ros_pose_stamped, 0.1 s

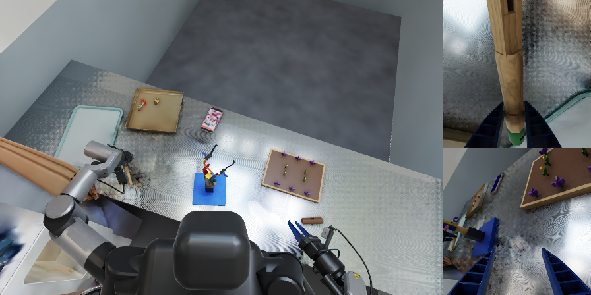R 187 -359 117, 82 45 -36, 6 -69 -73, 58. L 481 435 54, 25 11 -96, -41 91 0, 24. Camera 30 -36 1193, 43 -1 -90, 1 -100 2
right_pose: {position: {x: 0.1871, y: -0.3592, z: 0.1168}, orientation: {x: -0.808, y: 0.157, z: -0.435, w: 0.365}}
right_gripper: {position: 0.0578}
left_pose: {position: {x: 0.4811, y: 0.4346, z: 0.0541}, orientation: {x: -0.208, y: 0.969, z: 0.027, w: 0.133}}
left_gripper: {position: 0.0238}

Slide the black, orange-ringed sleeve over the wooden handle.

right_pose: {position: {x: 0.1541, y: -0.3896, z: 0.1084}, orientation: {x: -0.854, y: 0.036, z: -0.440, w: 0.276}}
right_gripper: {position: 0.0600}
left_pose: {position: {x: 0.4812, y: 0.4345, z: 0.0541}, orientation: {x: -0.209, y: 0.969, z: 0.026, w: 0.133}}
left_gripper: {position: 0.0000}
